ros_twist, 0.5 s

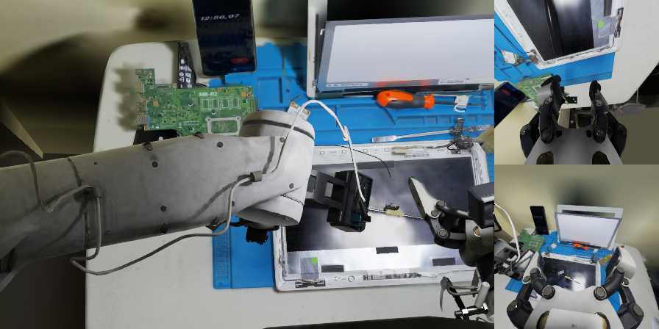R 354 -244 217, 96 13 -25, 13 -99 -2, 120. L 345 -19 78, 0 1 -100, -96 27 0, 49. Camera 188 15 1057, 22 -2 -98, -9 -100 0

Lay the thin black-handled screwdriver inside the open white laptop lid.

finished: true
